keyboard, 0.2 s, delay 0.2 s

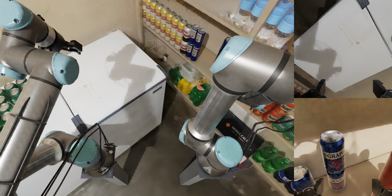R 618 780 595, 76 62 19, 23 1 -97, 88. L -349 507 550, -2 87 50, -100 -1 -1, 87. Camera 977, -2 85 52, 100 2 0

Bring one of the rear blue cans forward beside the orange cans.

-
